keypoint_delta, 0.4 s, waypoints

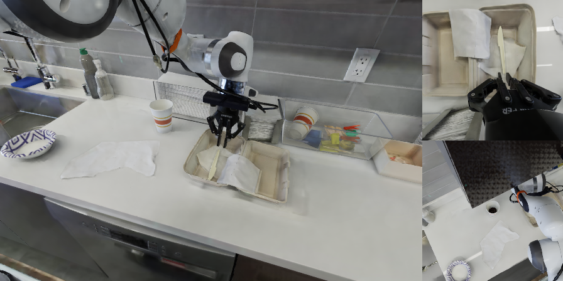R 51 456 559, -12 94 -31, -94 0 35, 20. Camera 667, 2 62 78, 100 -3 0

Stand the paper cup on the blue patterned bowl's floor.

R510456499478498495474494509
